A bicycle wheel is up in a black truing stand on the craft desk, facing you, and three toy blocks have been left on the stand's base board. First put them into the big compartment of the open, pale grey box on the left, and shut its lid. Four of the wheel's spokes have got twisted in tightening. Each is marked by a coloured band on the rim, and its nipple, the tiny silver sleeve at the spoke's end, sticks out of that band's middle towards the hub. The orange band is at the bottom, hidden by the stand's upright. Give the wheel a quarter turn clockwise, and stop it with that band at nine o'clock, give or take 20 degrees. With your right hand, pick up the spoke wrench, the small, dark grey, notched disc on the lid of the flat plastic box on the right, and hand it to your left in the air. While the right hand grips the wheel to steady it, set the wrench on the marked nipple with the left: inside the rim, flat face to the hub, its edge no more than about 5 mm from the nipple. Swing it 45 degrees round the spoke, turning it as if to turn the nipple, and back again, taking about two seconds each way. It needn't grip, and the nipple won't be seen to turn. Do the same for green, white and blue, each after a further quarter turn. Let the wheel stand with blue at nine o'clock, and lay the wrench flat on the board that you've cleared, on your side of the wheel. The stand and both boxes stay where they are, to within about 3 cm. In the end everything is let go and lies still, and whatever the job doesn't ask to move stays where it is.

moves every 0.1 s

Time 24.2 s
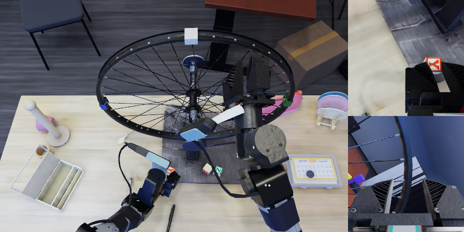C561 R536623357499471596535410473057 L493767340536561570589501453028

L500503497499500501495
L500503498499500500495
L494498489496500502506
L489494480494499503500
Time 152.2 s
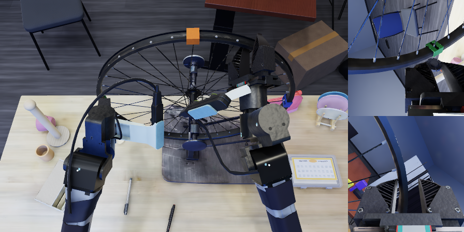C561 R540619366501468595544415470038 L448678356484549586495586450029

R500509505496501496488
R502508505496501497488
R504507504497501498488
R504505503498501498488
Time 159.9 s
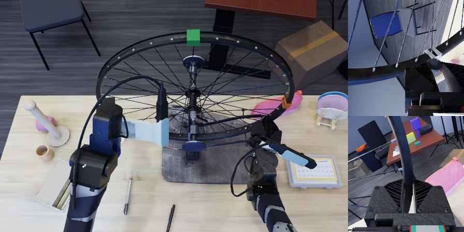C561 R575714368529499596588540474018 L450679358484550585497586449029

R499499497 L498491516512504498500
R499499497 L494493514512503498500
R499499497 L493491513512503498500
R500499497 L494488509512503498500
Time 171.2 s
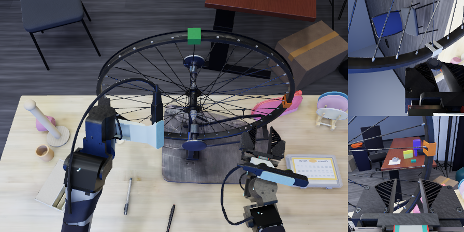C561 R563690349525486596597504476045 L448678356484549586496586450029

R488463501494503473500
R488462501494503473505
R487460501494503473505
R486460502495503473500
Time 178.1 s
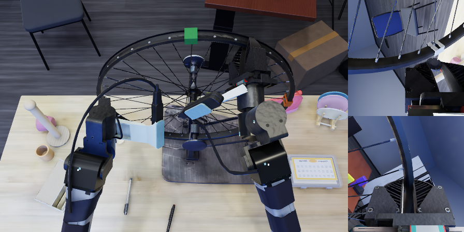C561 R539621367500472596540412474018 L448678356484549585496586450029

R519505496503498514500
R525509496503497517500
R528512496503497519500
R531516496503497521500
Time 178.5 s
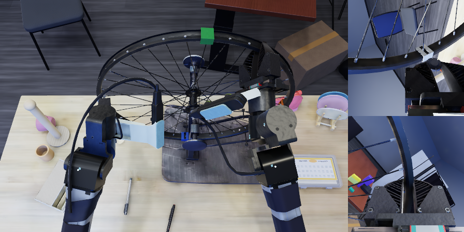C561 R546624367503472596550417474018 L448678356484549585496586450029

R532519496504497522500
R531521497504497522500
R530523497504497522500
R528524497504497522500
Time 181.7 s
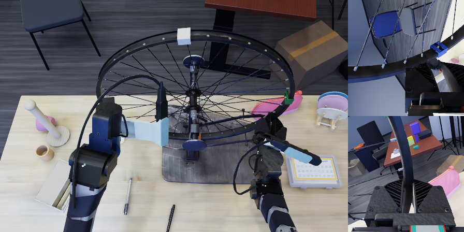C561 R578709368529497596590534474018 L450679357483551584497585448029

R495509495502502506500 L500502498
R494509495502502506500
R495507495502502505500
R495508495502502505500
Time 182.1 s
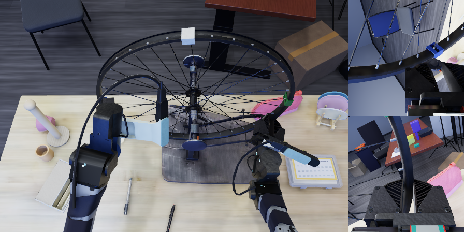C561 R577711368529498596589537474018 L450680357483552584497585447029

R494509495501502505500 L501500500
R494509495501502504500 L502500500
R495507495501502503500
R496505495501502503500
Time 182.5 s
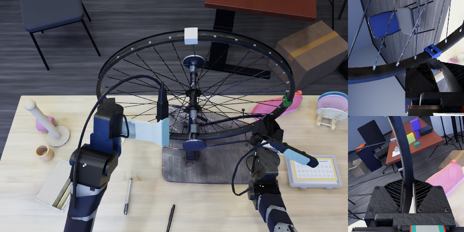C561 R576712368529499596588539474018 L450679357483552584497585447029

R496504495501502502500
R496504495501502502500
R496504495501502502500
R497503495
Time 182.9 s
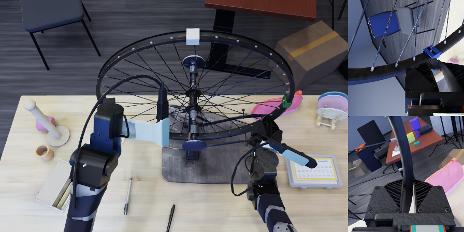C561 R576714368530499595588540473018 L450679357483552584497585447029

R498501496
R500498497
R500498497
R501497497
R501497497
R501498497
R500498497
R501497497
R500497497
R501498497
R501497497 L499493504505502499500
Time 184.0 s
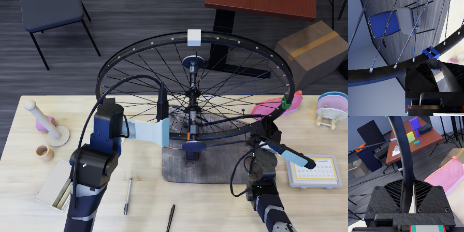C561 R575714368530499595587541473018 L450679357483552584497585447029

R501497497 L499486508510504498500
R501497497 L498486511512504498500
R501498497 L497482513514504498500
R500497497 L495481512515504498500
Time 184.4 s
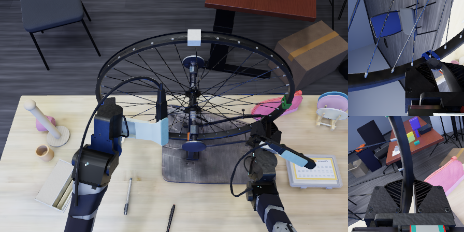C561 R575714368530499595587541473018 L450682360483549586498587450029

R501498497 L495484512514504499500
R501497497 L495486509512503499500
R501497497 L496485508511503499500
R500497497 L496485506509503499500
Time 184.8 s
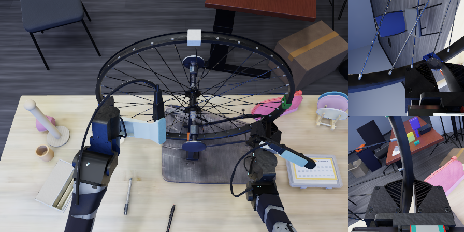C561 R575714368530499595587541473018 L448684363484545588499589454029

R501498497 L495486503508503500500
R501497497 L496485500507503500500
R501497497 L497485498506502501500
R500498497 L498482498508502501500
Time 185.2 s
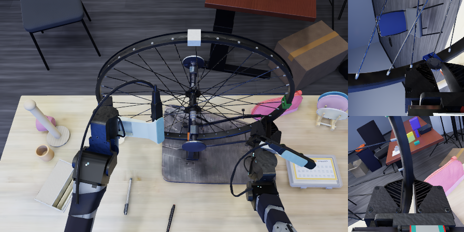C561 R575714368530499595587541473018 L447685364483544588499590456029

R500497497 L498480498509502502500
R501497497 L499478499512502502500
R501497497 L499474500516502502500
R501498497 L499472499521501501500
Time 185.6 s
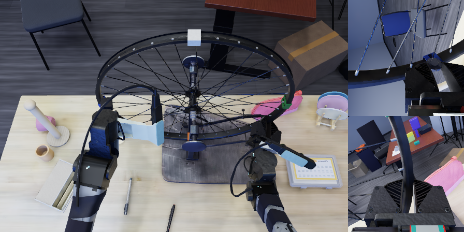C561 R575714368530499595587541473018 L447685364484540590499591460029

R501497497 L499468499524501501500
R500497497 L498464497529500501500
R501498497 L498460497532500501500
R501497497 L498461494533500501500
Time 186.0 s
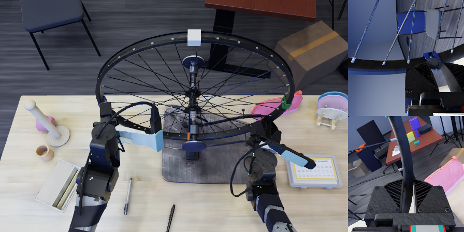C561 R575714368530499595587541473018 L446686363483523596500597477029

R501497497 L499460493533500501500
R500497497 L499461492533500501500
R501497497 L498461491533500501500
R501497497 L500469494531500501500
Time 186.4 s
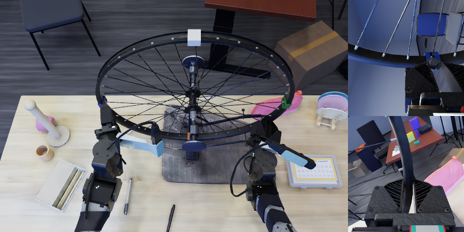C561 R575714368530499595587541473018 L446687364483502599500600498029

R501497497 L501475497529501502500
R501497497 L501474495528501502500
R500497497 L501472493528501502500
R501497497 L501474492528501502500
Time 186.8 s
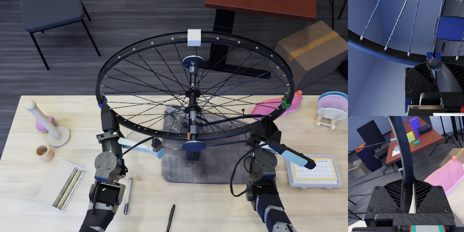C561 R575714368530499595587541473018 L446687364483483597500598517029

R501497497 L501476490527500502500
R501497497 L501481491524500502500
R501497497 L501483492521500503500
R501497497 L501486493517500503500
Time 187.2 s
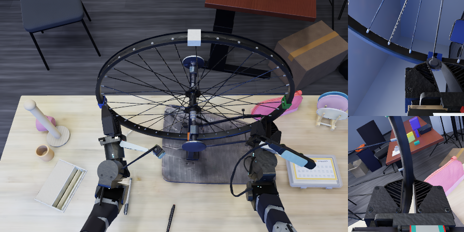C561 R575714368530499595587541473018 L446687364483469593501595532029

R501497497 L501489494514500503500
R501497497 L501489495510501502500
R501497497 L501490496507501502500
R501497497 L501488496505500502500
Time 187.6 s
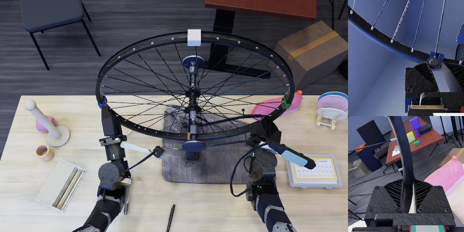C561 R575714368530499595587541473018 L446686364482462591501592539029

R500497497 L501487496503500501500
R501497497 L502487496
R501497497 L501487497501500500500
R501497497 L501490498497500500500
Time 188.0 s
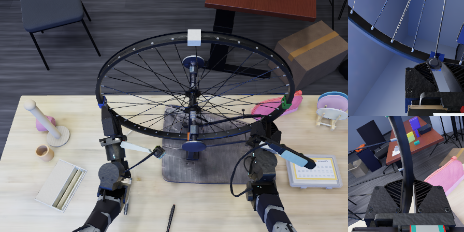C561 R575714368530499595587541473018 L446687364482463591501592538029

R501497497 L501493499494501501500
R501497497 L501492499490501500500
R500497497 L501492498488501500500
R501498497 L501495498484501500500
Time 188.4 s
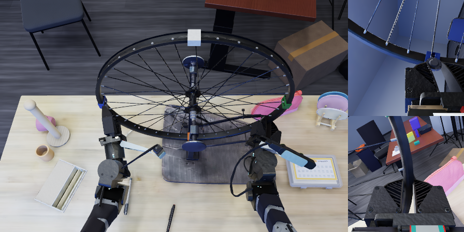C561 R575714368530499595587541473018 L446688364482473595500596528029

R501497497 L501499498481501501500
R501497497 L501501498479502501500
R501497497 L502501497479502500500
R501497497 L503508500477503500500
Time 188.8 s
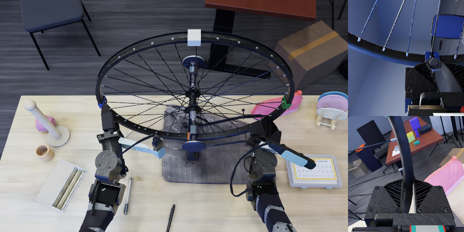C561 R575714368530499595587541473018 L446688364483491598500600509029

R501497497 L504514503475503501500
R500497497 L504514501475503501500
R501497497 L503511499475503500500
R501497497 L503511498475503500500
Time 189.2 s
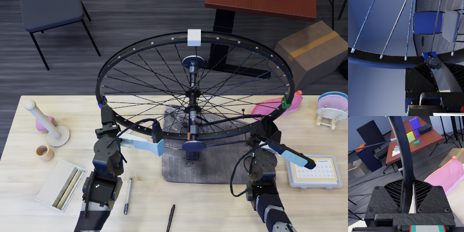C561 R575714368530499595587541473018 L446688363482509598499600491029

R501497497 L503512497475503500500
R500497497 L503513496475504500500
R501497497 L503512496475503499500
R501497497 L502509497478503499500
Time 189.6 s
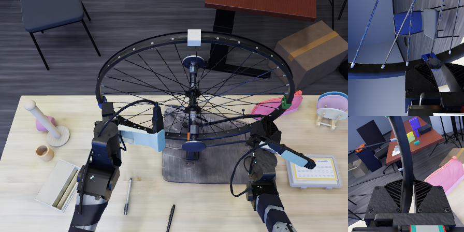C561 R575714368530499595587541473018 L447686363484530594498595469029

R501497497 L500505497481502499500
R500497497 L499504498485502499500
R501497497 L499501499488502499500
R501497497 L499499499493501499500
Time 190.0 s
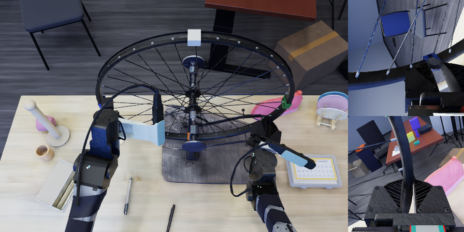C561 R575714368530499595587541473018 L447685364484541590498591458029

R501497497 L499496500496501500500
R501497497 L500495497
R500497497 L501492496
R500497497 L502492491496501501500
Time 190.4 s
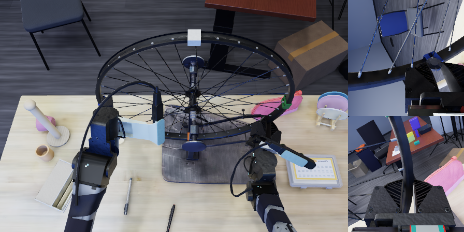C561 R575714368530499595587541473018 L447684363483543589498590456029

R501497497 L502493486494502502500
R501497497 L501490485494501502500
R501497497 L502489483494501501500
R501497497 L502489486495501501500
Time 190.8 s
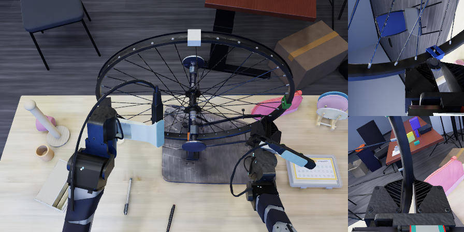C561 R575714368530499595587541473018 L447679359484546587496588453029

R501497497 L501490488496501501500
R501497497 L500497492496500501500
R501497497 L500501495496500500500
R501497497 L501503498497500500500
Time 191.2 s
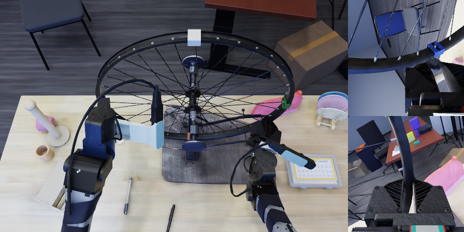C561 R575714368530499595587541473018 L447677356484547587496587452029

R501497497 L501502499
R501497497
R501497497
R501497497
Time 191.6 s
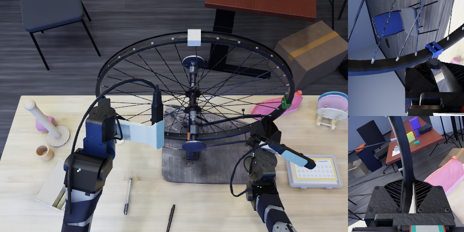C561 R575714368530499595587541473018 L448678356484549586496587450029

R501497497
R501497497
R501497497
R501497497
R501497497
R501497497
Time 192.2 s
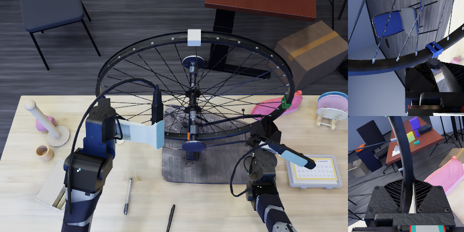C561 R575714368530499595587541473018 L448677356484549586496586450029

R501497497501501500518 L507508499501499493500
R501497497501501500518 L515516498502498486500
R500498496500500499511 L521528496501498481500
R499501495 L524530493502498478500
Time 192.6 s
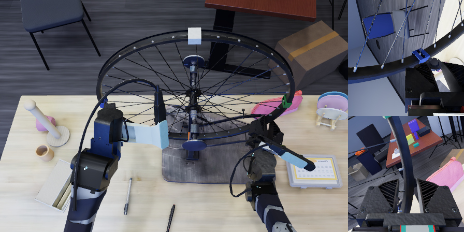C561 R576714367532498595586543472035 L451687355486555582505584445029

R498501495 L525524492505498476500
R497498494 L527519492507498475500
R497496494 L529518494507499475500
R496496494 L529519495507499475500
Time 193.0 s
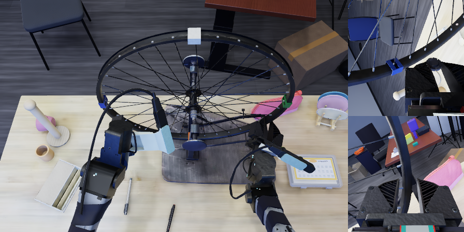C561 R575714366532499595586543471035 L458699352493558581523580444029

R497497494 L529521496506499475500
R497498494 L529522496506499474500
R497499492 L530521496506499474500
R496499491 L530521495506499474500
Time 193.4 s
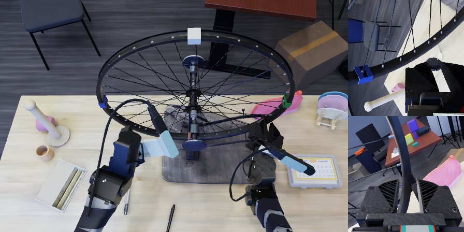C561 R575714364532498595586543471035 L465710349501560580537574444029

R494499487499499498500 L531519495506499474500
R494499484 L530519495506499474500
R493501479498500498511 L530518495506499473500
R494502477498500498511 L530518495506499473500
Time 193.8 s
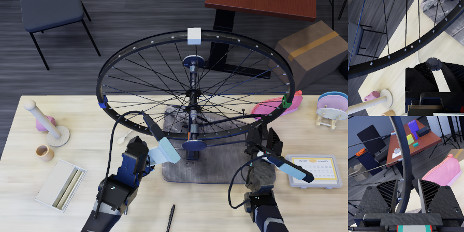C561 R573713359533497594586543472043 L473723346512561579555562444029

R493504473497500497506 L531517495506499473500
R493507471496500497500 L532516495507499473500
R491507471495499497500 L532515495507499472500
R489507473495498497500 L531514495507499472500
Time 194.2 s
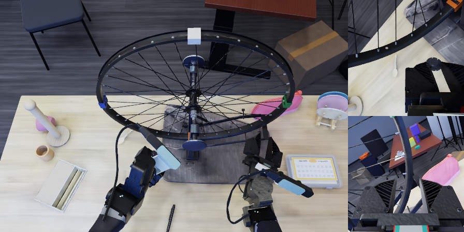C561 R570711349532493594585545474045 L481735342521559578568549445029

R493510484494498497500 L531512497507499471500
R496514493493499496500 L531511497507499470500
R499517500492499496500 L532511499507500469500
R498517502492499496500 L532512500506500469500
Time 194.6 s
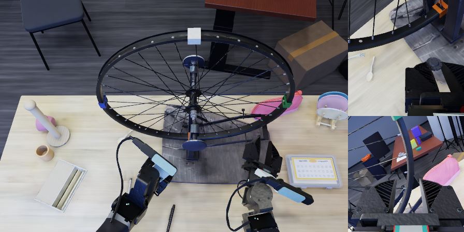C561 R569710346533492594585546474045 L487744340530554579577535447029

R498516502492498496500 L531516503505501469500
R497515502492498496500 L530520504504501469500
R497514502493498496500 L524523506503501472500
R498510501495498496500 L520522506502501475500
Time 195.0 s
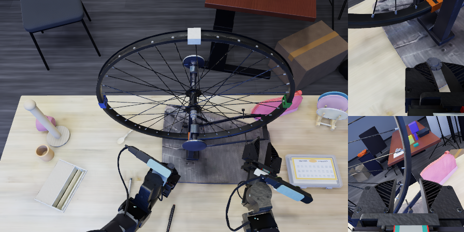C561 R569713346533496594586543472045 L494759340540549578585512449029

R498505501497498497500 L516506506504501480500
R498502501 L511499505506502486500
R498499501 L508497505507502491500
R499497500 L506504503506502494500
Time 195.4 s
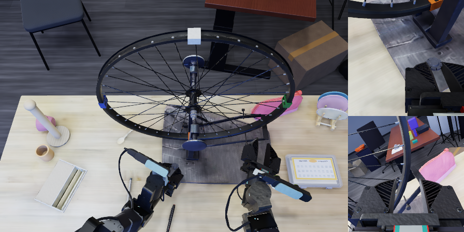C561 R568715346531499595587540472045 L497763342544545578586503450029

R499497500 L503511500504502496500
R500497500 L502515498502502497500
R500497500 L501515498502502498500
R500497500 L501508498502503498500
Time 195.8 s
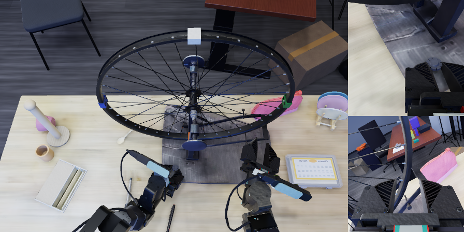C561 R568715346530499595587540473045 L497770343543546577587503450029

R501497499 L501501497503503497500
R501497499 L501495497504503497518
R501497500 L500496496503502498518
L499499495502502498512
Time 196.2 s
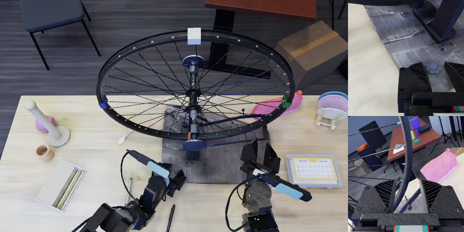C561 R568714346530498595587540473045 L498770343544544578586502450045

L499500495
L499500496
L499499498
L496496495499501501500
